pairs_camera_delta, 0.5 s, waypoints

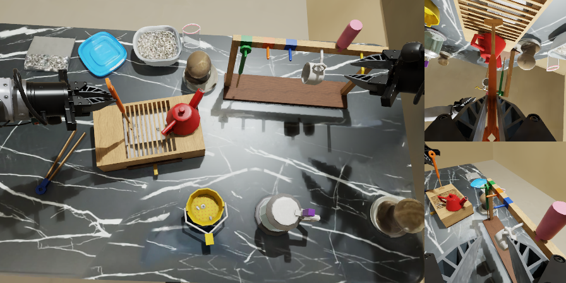R 290 -147 649, -72 -24 65, 52 -81 28, 31. L -214 -96 671, 87 -8 48, -33 -83 46, 10. Camera 854, 4 -30 -95

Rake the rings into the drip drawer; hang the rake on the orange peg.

R: position x=+0 y=+0 z=+0 rotation rx=-0.1 ry=+0.1 rz=+0.0 grip=+1 | L: position x=+8 y=-27 z=+4 rotation rx=+9.1 ry=+0.2 rz=+10.4 grip=-10
